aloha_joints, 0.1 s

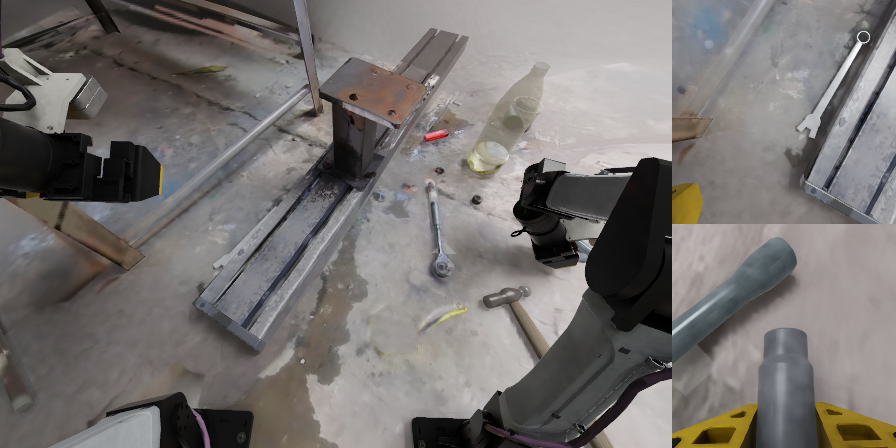R joints -21 122 76 -34 46 72, 333 -486 36, -15 -71 -69, -99 15 6, 23. L joints 13 76 97 -82 6 11, 273 276 322, 48 1 -88, 1 -100 -1, 94. Camera 57 -12 577, 53 3 -84, 3 -100 -1
[0.232, 1.329, 1.691, -1.440, 0.098, 0.198, 1.00, -0.375, 2.126, 1.320, -0.595, 0.800, 1.250, 0.24]

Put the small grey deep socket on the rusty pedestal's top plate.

[0.232, 1.329, 1.691, -1.440, 0.098, 0.198, 1.00, -0.272, 1.717, 1.132, -0.497, 0.702, 0.889, 0.00]
